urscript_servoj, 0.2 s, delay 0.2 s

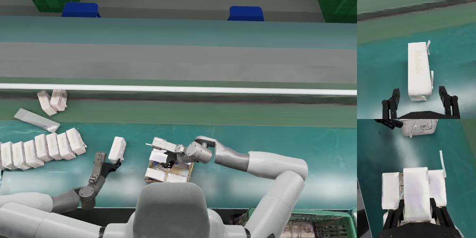R joints 70 40 -88 -117 74 54 -4, 331 46 202, 15 53 -83, 96 -26 1, 42. L joints 79 104 -11 -118 -78 -31 31, 357 313 98, 80 -15 -57, -18 -98 0, 71. Camera 22 1 1258, 44 -1 -90, 1 -100 2
servoj([1.2278, 0.6953, -1.5395, -2.0391, 1.2992, 0.9372, -0.0763]) # right
rq_move(106) # right
servoj([1.3711, 1.8155, -0.1982, -2.0655, -1.3615, -0.5363, 0.5387]) # left
rq_move(4) # left

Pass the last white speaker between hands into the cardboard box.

servoj([1.1529, 0.6371, -1.6290, -1.9409, 1.1908, 0.8369, -0.0612]) # right
rq_move(255) # right
servoj([1.5203, 1.9827, -0.2849, -1.9682, -1.4600, -0.6426, 0.5416]) # left
rq_move(143) # left
